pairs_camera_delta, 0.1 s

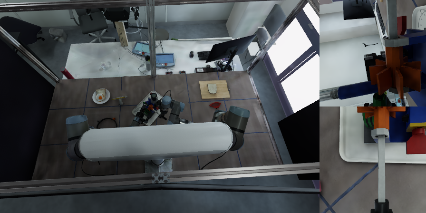R 28 98 1587, -10 50 86, 62 -65 44, 19. L -142 -21 1614, 37 -80 47, -17 44 88, 32. Camera 1651, 0 -42 -91

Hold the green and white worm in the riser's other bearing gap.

R: position x=+0 y=+0 z=+0 grip=-19 | L: position x=+1 y=+1 z=+3 rotation rx=-0.1 ry=+0.0 rz=+0.1 grip=-31
